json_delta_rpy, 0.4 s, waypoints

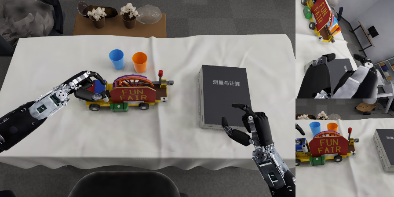R 323 -278 199, 78 59 -22, 51 -39 76, 43, tips 28 8 145, 17 73 142, 2 26 75, -14 30 76, -32 34 79. L 429 122 169, 11 -83 -55, 99 8 7, 23, tips -16 27 140, -5 73 136, 6 33 70, 22 35 69, 39 39 69. Camera 112 -23 772, 42 0 -91, -1 -100 0

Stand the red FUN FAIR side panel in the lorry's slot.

{"right": {"position": {"x": 0.0, "y": -0.1, "z": -0.2}, "grip": 0.51, "thumb": {"thumb_x": 0.0, "thumb_y": 0.6, "thumb_z": -0.1}, "index": {"index_x": 0.0, "index_y": -0.3, "index_z": 0.0}, "middle": {"middle_x": 0.0, "middle_y": 0.1, "middle_z": -0.1}}, "left": {"position": {"x": -7.4, "y": 21.1, "z": 3.6}, "rotation": {"roll": -4.1, "pitch": -2.6, "yaw": 1.8}, "grip": 0.34, "thumb": {"thumb_x": 0.0, "thumb_y": -1.4, "thumb_z": 0.4}, "index": {"index_x": -0.1, "index_y": 1.3, "index_z": 0.3}}}
